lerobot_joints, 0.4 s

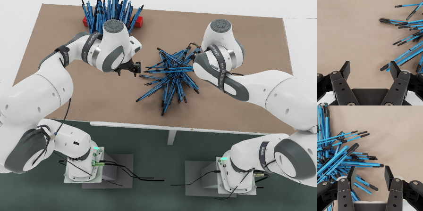R joints 15 -22 14 -140 3 121 65, 383 -183 175, 10 -2 -99, -60 -80 -5, 52. L joints -20 -28 -18 -144 -8 119 -27, 341 182 171, 3 0 -100, -1 -100 0, 74. Camera -188 -4 1097, 38 2 -93, 7 -100 0
{"right_j1.pos": 14.9, "right_j2.pos": -22.3, "right_j3.pos": 14.1, "right_j4.pos": -139.7, "right_j5.pos": 2.9, "right_j6.pos": 121.4, "right_j7.pos": 65.1, "right_grip.pos": 59, "left_j1.pos": -19.5, "left_j2.pos": -27.5, "left_j3.pos": -17.6, "left_j4.pos": -143.6, "left_j5.pos": -8.4, "left_j6.pos": 119.1, "left_j7.pos": -27.3, "left_grip.pos": 85}

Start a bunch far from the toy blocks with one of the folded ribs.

{"right_j1.pos": 7.9, "right_j2.pos": -12.4, "right_j3.pos": 26.5, "right_j4.pos": -130.2, "right_j5.pos": -1.6, "right_j6.pos": 123.2, "right_j7.pos": 115.0, "right_grip.pos": 60, "left_j1.pos": -19.5, "left_j2.pos": -27.3, "left_j3.pos": -17.7, "left_j4.pos": -143.5, "left_j5.pos": -8.4, "left_j6.pos": 119.1, "left_j7.pos": -27.3, "left_grip.pos": 84}
